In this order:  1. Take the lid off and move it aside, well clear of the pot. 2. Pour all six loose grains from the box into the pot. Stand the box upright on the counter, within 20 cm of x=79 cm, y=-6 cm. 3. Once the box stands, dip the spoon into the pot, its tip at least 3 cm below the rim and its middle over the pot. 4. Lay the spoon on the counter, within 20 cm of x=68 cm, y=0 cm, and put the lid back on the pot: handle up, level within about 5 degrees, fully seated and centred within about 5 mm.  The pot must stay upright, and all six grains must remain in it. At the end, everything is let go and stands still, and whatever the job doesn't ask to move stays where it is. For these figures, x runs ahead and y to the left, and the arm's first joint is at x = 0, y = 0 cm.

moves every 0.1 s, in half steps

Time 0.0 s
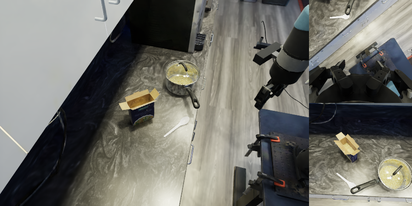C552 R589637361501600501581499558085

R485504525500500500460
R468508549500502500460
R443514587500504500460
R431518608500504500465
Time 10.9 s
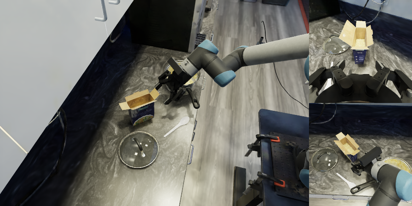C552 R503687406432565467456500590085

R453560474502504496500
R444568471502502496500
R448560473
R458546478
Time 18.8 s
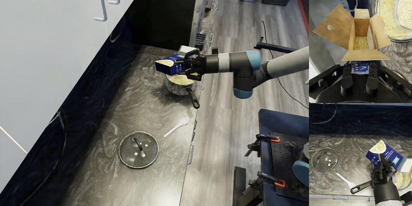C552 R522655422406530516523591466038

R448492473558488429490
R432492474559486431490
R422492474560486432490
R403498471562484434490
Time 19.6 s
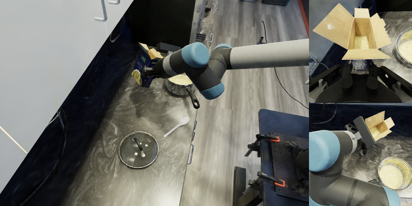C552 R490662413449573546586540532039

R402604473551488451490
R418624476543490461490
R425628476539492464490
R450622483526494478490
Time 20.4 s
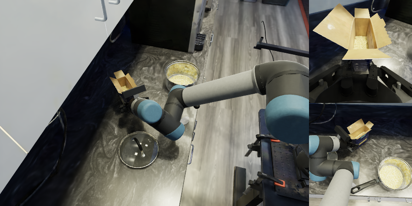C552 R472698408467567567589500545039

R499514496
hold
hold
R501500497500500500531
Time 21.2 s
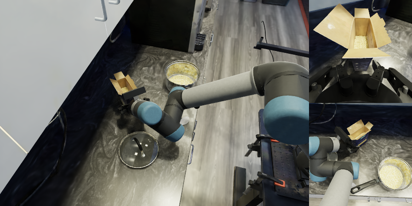C552 R472699407467567567589500545068

hold
hold
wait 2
R509480484
R518464466
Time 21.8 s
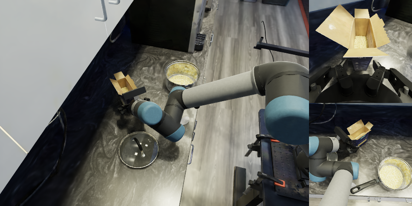C552 R472697406467567567589500545070

R536436439497504499460
R546420425496508501460
R565416432486526497460
R576428451478542496472
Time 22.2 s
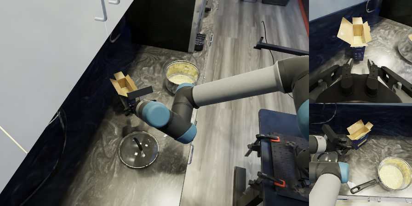C552 R482685394474571566593501536036

R591444467466560496486
R596452471462568497500
R600468473460574501500
R600480473460574505500
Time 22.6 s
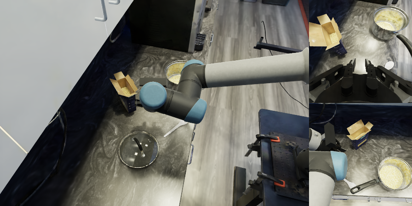C552 R500678389502586551600502493028

R601502475459574511500
R599516474460574513500
R589546478462572516500
R579564480464572518500
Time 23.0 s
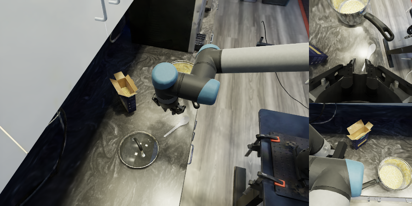C552 R517683384512596525585503448028

R554582487471562517500
R535588491476552514500
R517578496486534512500
R509564499488524508500
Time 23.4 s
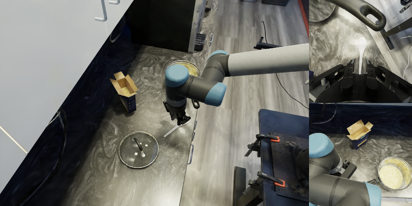C552 R523697382508599508566501425028

R503534501495512503500
R501518502496506501500
R501506502
R501506502
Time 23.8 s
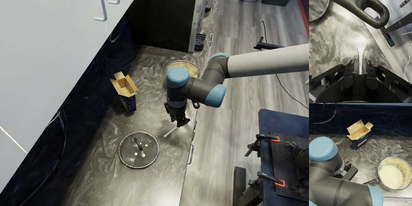C552 R523699382507600505563500422028

R500506500
R500506500
R500504500
hold
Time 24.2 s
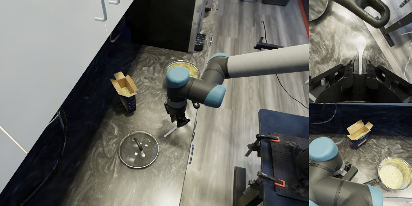C552 R523700382507600505563500422028

hold
R503520501
R506536501500498500500
R506542501
R504532502
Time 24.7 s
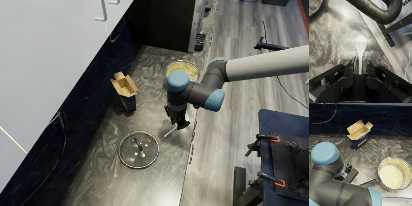C552 R524705382507600505564500423028

R501520502
R501512502
R501508502
R501506502
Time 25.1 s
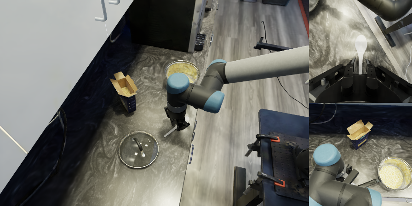C552 R524708382507600505564500423028

R502504499
R502504499
hold
hold
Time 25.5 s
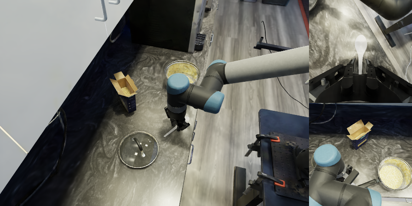C552 R524708382507600505564500423028

R500500500500500500472
R500500500500500500472
R500500500500500500472
R500500500500500500486
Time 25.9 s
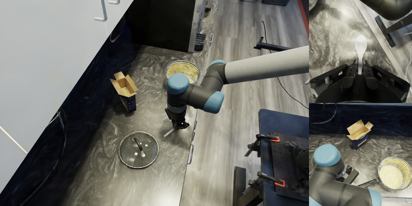C552 R524708382507600505564500423011

R500500500500500500490
R500500500500500500490
R500472500500500500490
R498444501
R485402517495494506490
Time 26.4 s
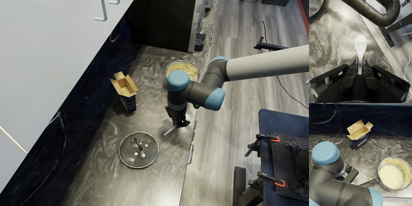C552 R524702382507600505564499423011

R473378531491488511490
R469366562482478520490
R475372580477474523490
R493394611470468527490
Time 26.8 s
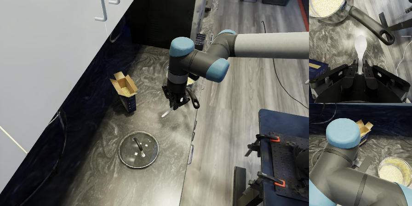C552 R520681394496600492574498433011

R511410623468468527490
R532440636465466526490
R541456639465466526490
R544496639464464525490
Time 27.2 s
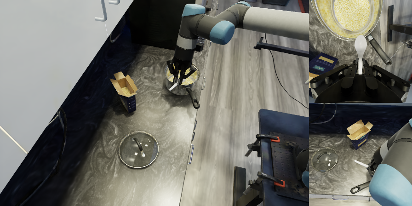C552 R525671418485593468587498451011

R543518635462464523490
R534552610465468519490
R525566587470472516490
R513568554478482510490
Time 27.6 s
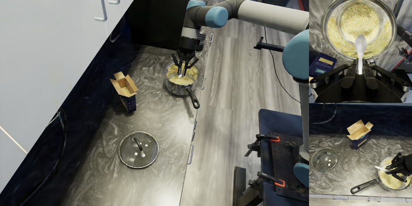C552 R531680437483582446595499469011

R506556537485486506490
R501528516492494503490
R500510507
hold
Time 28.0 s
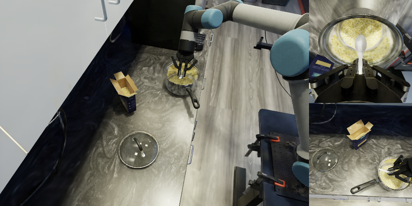C552 R532686440484579440596500473011

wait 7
R498470497504498499490
R496442491509496499490
R490402471519488496490
R485382452527484496490
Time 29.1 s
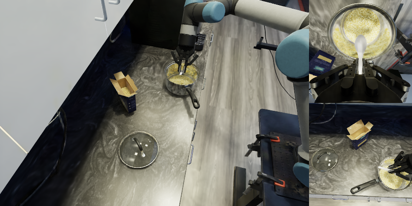C552 R531674437487583446597500478011

R473386417538478496490
R465406395545476496490
R457454369550472495490
R454490362548472496490
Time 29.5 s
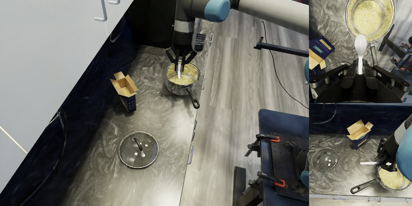C552 R525660418496595470600502494011

R455542363547474497490
R457566372542476498490
R466602393536480500490
R470618407530482499490
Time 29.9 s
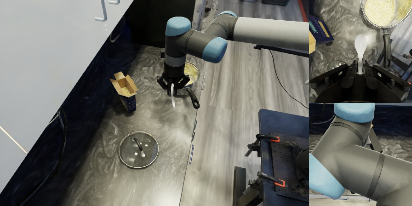C552 R517673396499600496600501509011

R479636430524486500490
R482642442520488501490
R490632463513492501490
R494618473509494499490
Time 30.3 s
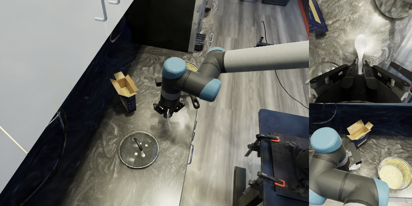C552 R514696387498600508599501516011

R498588487
R500568490
R504538495
R504524495
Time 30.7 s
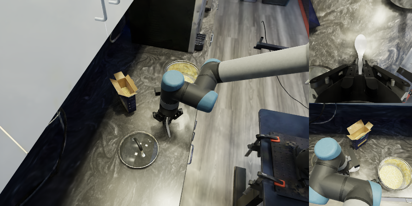C552 R513706386498600509599501517011

R504514495
R502514496
R502512496
R502510496
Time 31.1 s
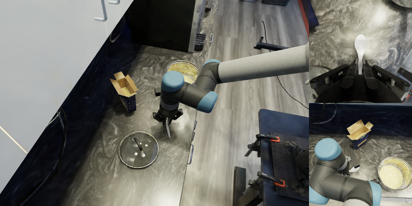C552 R513707386498600509599501517011

R504510495
R504510495
R502506496
hold
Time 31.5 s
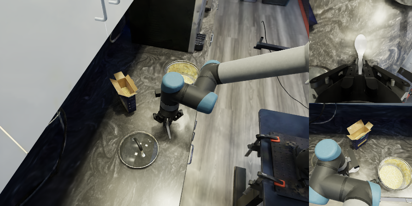C552 R514708386498600509599500517011

R500502500500500500521
R500500500500500500521
R500500500500500500521
R500500500500500500514
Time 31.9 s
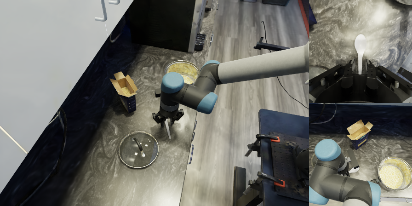C552 R514708386498600509599500517031

hold
hold
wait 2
R500472500
R499444498
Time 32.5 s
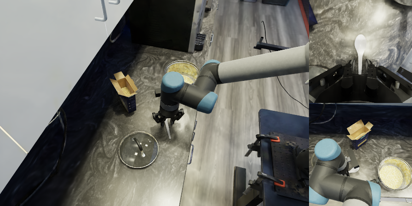C552 R514705386499600509599500517032

R485400486499494498500
R469376473497488499500
R441376446496480501500
R422390425494474502500
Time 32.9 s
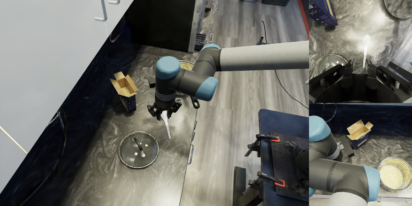C552 R507686379499600506597499525032

R403432404493470500500
R396464397493468497500
R404510405493470497500
R418532418494472499500
